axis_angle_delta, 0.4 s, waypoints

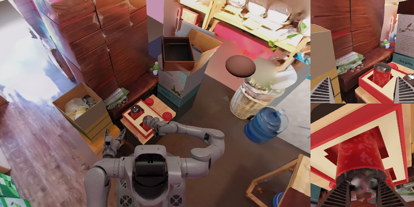R 510 30 128, 61 32 -73, -34 93 12, 51. L 345 255 276, 94 -1 -34, -1 -100 1, 119. Camera -191 -8 1383, 57 -2 -82, -1 -100 1

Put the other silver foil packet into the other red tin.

right position: 0.0 0.0 -0.2; gripper: 6.6
